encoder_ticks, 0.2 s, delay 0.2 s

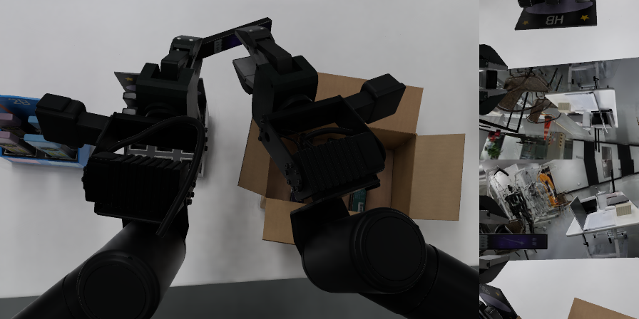R joints -45 -22 60 -102 -144 -44 -28, 601 14 257, 81 40 -43, -49 6 -87, 39. L joints -34 24 -48 -109 114 -44 54, 592 87 264, 85 -17 -50, 50 -4 87, 23. Camera 326 28 803, 24 -1 -97, 0 -100 0
1540,1792,2735,886,405,1546,1729,39,1667,2319,1496,812,3342,1548,2659,23

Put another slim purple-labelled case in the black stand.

1521,1674,2759,791,405,1599,1621,34,1644,2400,1467,767,3324,1634,2711,10
